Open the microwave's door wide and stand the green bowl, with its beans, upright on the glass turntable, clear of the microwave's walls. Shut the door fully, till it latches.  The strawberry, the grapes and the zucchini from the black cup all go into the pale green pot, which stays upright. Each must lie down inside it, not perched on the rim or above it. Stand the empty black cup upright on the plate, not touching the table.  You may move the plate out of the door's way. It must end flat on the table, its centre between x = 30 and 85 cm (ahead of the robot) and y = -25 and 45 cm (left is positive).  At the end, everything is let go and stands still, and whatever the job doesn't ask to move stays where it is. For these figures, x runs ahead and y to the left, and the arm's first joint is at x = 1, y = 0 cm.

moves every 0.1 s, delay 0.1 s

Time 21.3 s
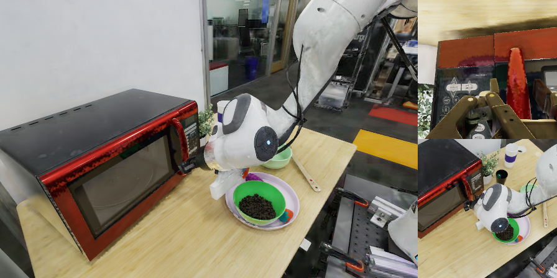C532 R479610386444561556429499430046e594487358

R495508503
R495508503
R496508503
R497507503
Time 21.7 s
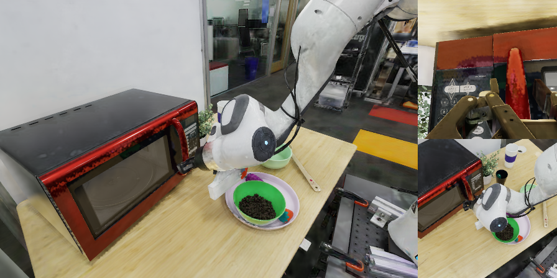C532 R478611386444561556429499430046e593488358

R498505502
R499502501
R499499499500499500460
R500498499500500500460
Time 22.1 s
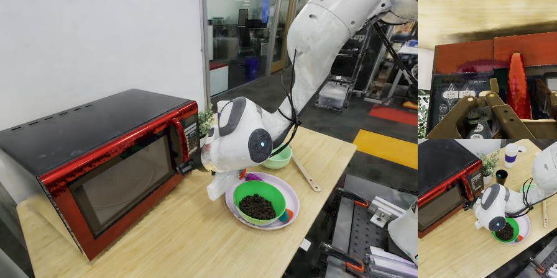C532 R477613387445562556429500429043e592489360

R501497499500500500460
R501498499500500500466
R502498500500500500475
R503498500500500500475
